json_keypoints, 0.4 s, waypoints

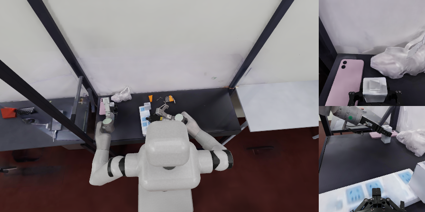R 398 110 42, 23 93 -30, 97 -24 2, 0. L 524 383 48, 86 10 -49, 11 -99 0, 41. Camera -134 46 1248, 47 -3 -88, -6 -100 0
{"right": {"points": [369.8, -1.4, 77.7, 387.9, 112.1, 41.7, 407.3, 107.4, 42.1]}, "left": {"points": [420.3, 371.7, 107.5, 527.3, 353.0, 48.0, 520.6, 413.6, 48.2]}}

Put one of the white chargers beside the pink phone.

{"right": {"points": [366.5, -6.7, 65.7, 384.8, 105.6, 26.2, 404.2, 100.7, 26.3]}, "left": {"points": [421.5, 373.2, 98.6, 526.4, 374.8, 39.5, 524.2, 394.7, 39.5]}}
